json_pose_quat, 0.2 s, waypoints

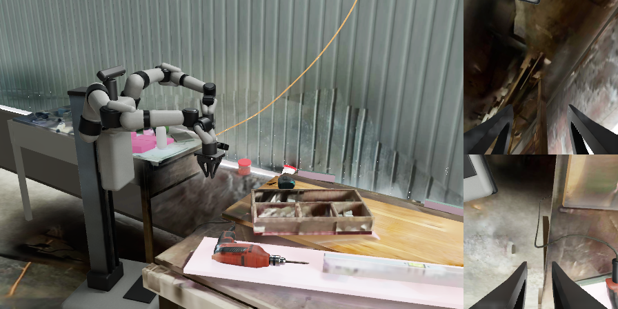R 579 -238 177, 0 0 -100, 97 -24 0, 22. L 381 287 137, -1 0 -100, -22 98 0, 50. Base. Camera 1113 -1700 827, -27 90 -34, 96 29 0
{"right": {"position": [0.579, -0.238, 0.177], "rotation": [0.001, -0.787, -0.617, 0.001], "gripper": 0.022}, "left": {"position": [0.381, 0.287, 0.137], "rotation": [0.007, 0.111, -0.994, 0.001], "gripper": 0.050}, "base": [0.000, 0.000, 0.000]}

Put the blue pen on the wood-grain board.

{"right": {"position": [0.579, -0.238, 0.176], "rotation": [0.002, -0.787, -0.616, 0.002], "gripper": 0.021}, "left": {"rotation": [0.006, 0.112, -0.994, 0.001]}, "base": [0.009, 0.000, 0.000]}
